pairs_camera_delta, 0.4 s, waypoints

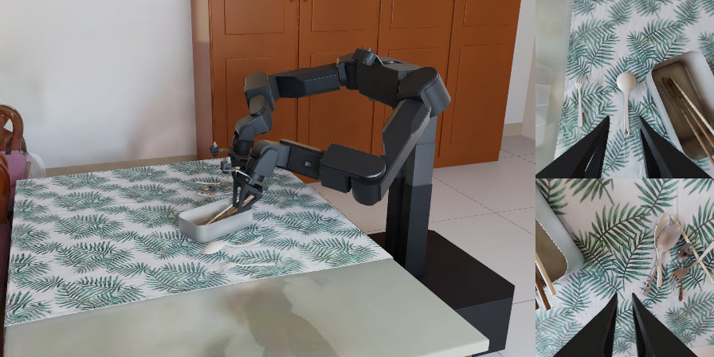R -105 -3 2016, -20 92 33, -25 -38 89, 20. L -81 77 1696, -45 89 9, -37 -28 88, 40. Camera 782, 0 -94 -34

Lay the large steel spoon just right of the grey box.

R: position x=+4 y=-16 z=+50 rotation rx=-2.7 ry=+11.1 rz=+8.9 grip=+1 | L: position x=+0 y=+0 z=+0 grip=+1
